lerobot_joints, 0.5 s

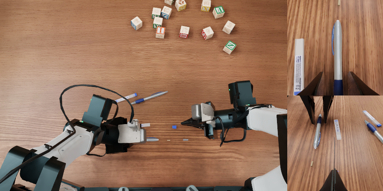R joints 6 98 30 -10 -65 -78, 218 -80 58, 0 90 -43, 100 -1 -1, 0. L joints -21 85 24 -13 37 64, 180 79 19, 1 -64 -77, -100 -2 0, 29. Camera 30 54 898, 32 -1 -95, -1 -100 0
{"right_j1.pos": 5.7, "right_j2.pos": 98.4, "right_j3.pos": 29.9, "right_j4.pos": -10.5, "right_j5.pos": -65.1, "right_j6.pos": -77.6, "right_grip.pos": 0, "left_j1.pos": -20.8, "left_j2.pos": 85.0, "left_j3.pos": 23.9, "left_j4.pos": -12.6, "left_j5.pos": 36.7, "left_j6.pos": 64.0, "left_grip.pos": 31}

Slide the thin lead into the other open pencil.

{"right_j1.pos": 5.7, "right_j2.pos": 98.4, "right_j3.pos": 29.9, "right_j4.pos": -10.5, "right_j5.pos": -65.1, "right_j6.pos": -77.6, "right_grip.pos": 0, "left_j1.pos": -20.6, "left_j2.pos": 86.2, "left_j3.pos": 24.0, "left_j4.pos": -12.5, "left_j5.pos": 36.5, "left_j6.pos": 64.2, "left_grip.pos": 33}
